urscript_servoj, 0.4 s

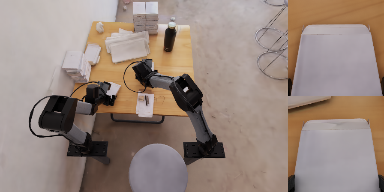R joints 42 131 91 -10 33 34, 475 -5 47, 76 -4 -65, -6 -100 -1, 86. L joints -8 90 20 28 10 9, 331 233 19, 70 -28 -66, -37 -93 0, 98. Camera -177 -8 956, 47 2 -88, 1 -100 -1
servoj([0.7310, 2.2825, 1.5829, -0.1710, 0.5707, 0.5853]) # right
rq_move(31) # right
servoj([-0.1444, 1.5678, 0.3493, 0.4878, 0.1789, 0.1520]) # left
rq_move(1) # left

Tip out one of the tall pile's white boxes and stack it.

servoj([0.7267, 2.2907, 1.5818, -0.1710, 0.5707, 0.5786]) # right
rq_move(34) # right
rq_move(0) # left
